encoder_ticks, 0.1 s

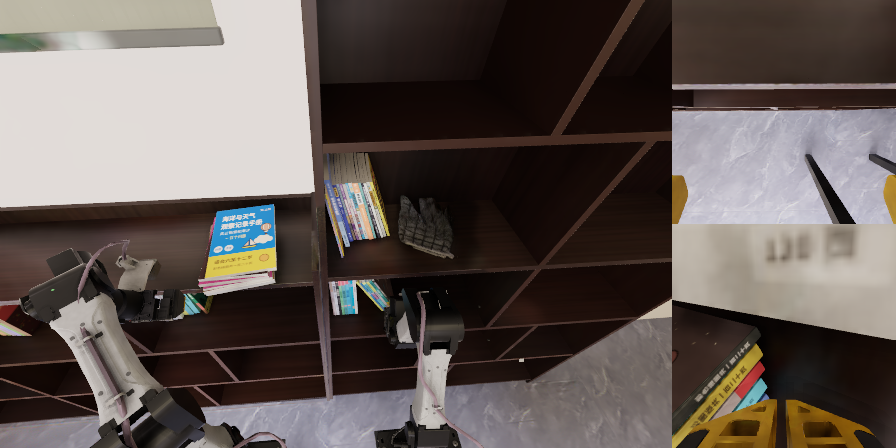R joints -2 122 35 36 5 90, 386 -246 31, 63 -10 -77, -77 3 -64, 3. L joints 40 90 109 -89 17 37, 271 385 411, 43 -2 -90, 0 -100 2, 94. Camera -65 -19 993, 70 -4 -71, -7 -100 -1
2020,3437,2447,2462,2099,3068,3,2506,3075,3283,1038,2245,2470,94

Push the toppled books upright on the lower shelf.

2045,3473,2479,2458,2219,3171,3,2506,3075,3283,1038,2245,2470,94
